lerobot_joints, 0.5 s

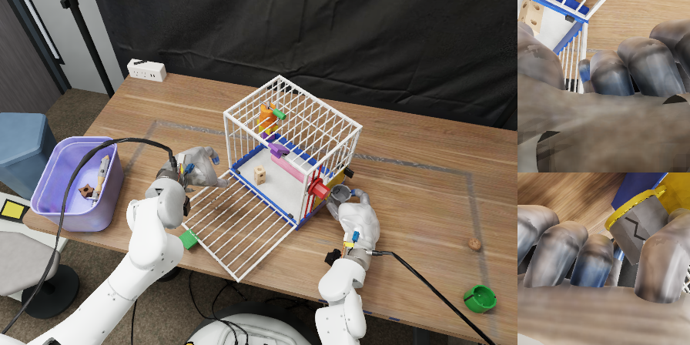R joints -70 0 -12 -101 -34 -20 -19, 582 -153 66, 70 58 -43, -55 81 21, 53, tips -51 -139 220, -56 -213 221, -19 -163 137, 1 -168 131, 22 -172 125. L joints 60 22 22 -130 66 52 -39, 538 169 152, 27 -37 -89, 80 60 -1, 58, tips -48 130 216, -50 208 218, -11 152 137, 10 155 132, 31 158 127. Camera 35 -43 880, 58 12 -80, 21 -98 0
{"right_j1.pos": -69.6, "right_j2.pos": -0.1, "right_j3.pos": -11.8, "right_j4.pos": -101.1, "right_j5.pos": -33.9, "right_j6.pos": -20.2, "right_j7.pos": -19.3, "right_grip.pos": 56, "right_thumb_x.pos": -51.3, "right_thumb_y.pos": -138.6, "right_thumb_z.pos": 219.9, "right_index_x.pos": -56.5, "right_index_y.pos": -212.7, "right_index_z.pos": 221.0, "right_middle_x.pos": -18.6, "right_middle_y.pos": -163.3, "right_middle_z.pos": 136.6, "right_ring_x.pos": 1.3, "right_ring_y.pos": -167.7, "right_ring_z.pos": 131.3, "right_little_x.pos": 21.9, "right_little_y.pos": -171.8, "right_little_z.pos": 125.4, "left_j1.pos": 60.0, "left_j2.pos": 22.4, "left_j3.pos": 22.3, "left_j4.pos": -129.5, "left_j5.pos": 66.0, "left_j6.pos": 52.1, "left_j7.pos": -38.5, "left_grip.pos": 59, "left_thumb_x.pos": -47.7, "left_thumb_y.pos": 130.0, "left_thumb_z.pos": 216.1, "left_index_x.pos": -49.6, "left_index_y.pos": 207.7, "left_index_z.pos": 218.4, "left_middle_x.pos": -10.8, "left_middle_y.pos": 152.4, "left_middle_z.pos": 136.8, "left_ring_x.pos": 9.7, "left_ring_y.pos": 155.0, "left_ring_z.pos": 131.8, "left_little_x.pos": 30.6, "left_little_y.pos": 158.3, "left_little_z.pos": 126.8}

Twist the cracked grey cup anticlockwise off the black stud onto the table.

{"right_j1.pos": -62.8, "right_j2.pos": -21.2, "right_j3.pos": -5.6, "right_j4.pos": -89.0, "right_j5.pos": -18.7, "right_j6.pos": 7.3, "right_j7.pos": 6.8, "right_grip.pos": 33, "right_thumb_x.pos": -51.3, "right_thumb_y.pos": -138.5, "right_thumb_z.pos": 219.9, "right_index_x.pos": -56.5, "right_index_y.pos": -212.8, "right_index_z.pos": 221.0, "right_middle_x.pos": -18.6, "right_middle_y.pos": -163.3, "right_middle_z.pos": 136.6, "right_ring_x.pos": 1.3, "right_ring_y.pos": -167.7, "right_ring_z.pos": 131.3, "right_little_x.pos": 21.9, "right_little_y.pos": -171.8, "right_little_z.pos": 125.4, "left_j1.pos": 60.0, "left_j2.pos": 22.4, "left_j3.pos": 22.3, "left_j4.pos": -129.5, "left_j5.pos": 66.0, "left_j6.pos": 52.1, "left_j7.pos": -38.5, "left_grip.pos": 62, "left_thumb_x.pos": -47.7, "left_thumb_y.pos": 130.0, "left_thumb_z.pos": 216.1, "left_index_x.pos": -49.4, "left_index_y.pos": 207.3, "left_index_z.pos": 218.4, "left_middle_x.pos": -10.8, "left_middle_y.pos": 152.4, "left_middle_z.pos": 136.8, "left_ring_x.pos": 9.7, "left_ring_y.pos": 155.0, "left_ring_z.pos": 131.7, "left_little_x.pos": 30.6, "left_little_y.pos": 158.3, "left_little_z.pos": 126.8}
